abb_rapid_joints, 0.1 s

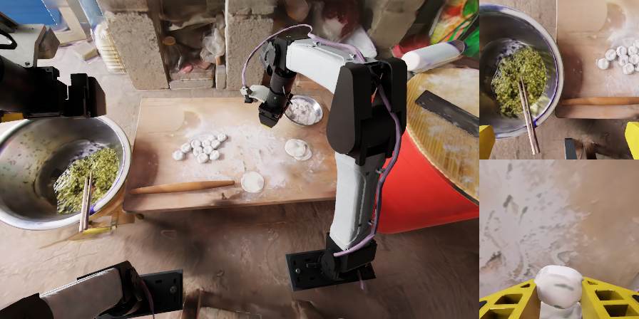R joints 10 126 105 -68 0 -43, 423 -156 73, 1 0 -100, 80 -60 1, 26. L joints 12 77 97 -84 6 11, 273 272 314, 44 -1 -90, 1 -100 1, 94. Camera -10 39 601, 49 -13 -86, -13 -99 7
T_ROB_R: MoveAbsJ [10.3,126.4,105.2,-67.9,0.2,-42.9], vmax, fine, tool0;
T_ROB_R: g_MoveTo 26.2;
T_ROB_L: MoveAbsJ [12.5,77.2,96.9,-84.0,6.2,10.5], vmax, fine, tool0;
T_ROB_L: g_MoveTo 94.2;

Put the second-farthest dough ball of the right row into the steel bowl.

T_ROB_R: MoveAbsJ [5.1,126.2,107.9,-68.6,-0.5,-39.1], vmax, fine, tool0;
T_ROB_R: g_MoveTo 25.3;
T_ROB_L: g_MoveTo 94.4;
